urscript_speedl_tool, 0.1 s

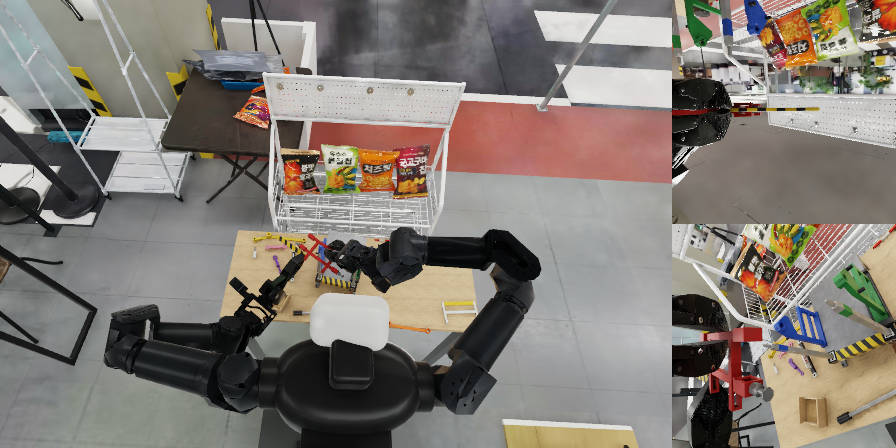R 4 1055 549, -47 70 53, -61 17 -77, 9. L -83 1072 527, 59 -16 79, -8 -99 -14, 3. Camera 1408, 2 85 52, 100 -3 0

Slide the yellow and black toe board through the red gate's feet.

speedl(in_tool([-0.021, -0.009, -0.003, 0.01, -0.05, 0.02]), a=5) # right
rq_move(255) # right
speedl(in_tool([0.002, 0.010, 0.005, -0.02, -0.02, -0.01]), a=5) # left
rq_move(255) # left
